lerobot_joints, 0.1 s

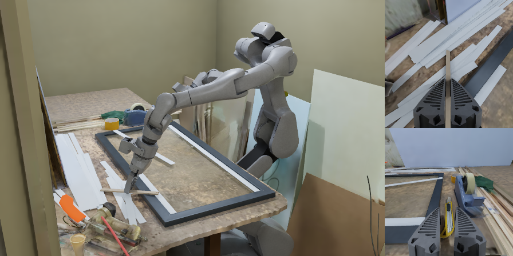R joints -118 -19 54 -119 24 -29 45, 347 -538 56, 83 10 -55, 11 -99 -1, 48. L joints -11 33 97 -45 -59 47 -36, 714 243 30, 31 -24 -92, -61 -79 0, 15. Camera 975 1684 816, -32 -88 -34, -94 35 0
{"right_j1.pos": -118.1, "right_j2.pos": -18.6, "right_j3.pos": 54.0, "right_j4.pos": -118.6, "right_j5.pos": 24.1, "right_j6.pos": -29.4, "right_j7.pos": 45.1, "right_grip.pos": 40, "left_j1.pos": -11.5, "left_j2.pos": 32.6, "left_j3.pos": 96.6, "left_j4.pos": -45.4, "left_j5.pos": -59.1, "left_j6.pos": 46.5, "left_j7.pos": -36.1, "left_grip.pos": 12}

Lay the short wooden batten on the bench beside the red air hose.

{"right_j1.pos": -118.4, "right_j2.pos": -18.6, "right_j3.pos": 54.8, "right_j4.pos": -119.8, "right_j5.pos": 24.6, "right_j6.pos": -30.4, "right_j7.pos": 45.1, "right_grip.pos": 41, "left_j1.pos": -11.5, "left_j2.pos": 33.0, "left_j3.pos": 96.6, "left_j4.pos": -45.9, "left_j5.pos": -59.1, "left_j6.pos": 46.6, "left_j7.pos": -35.9, "left_grip.pos": 6}
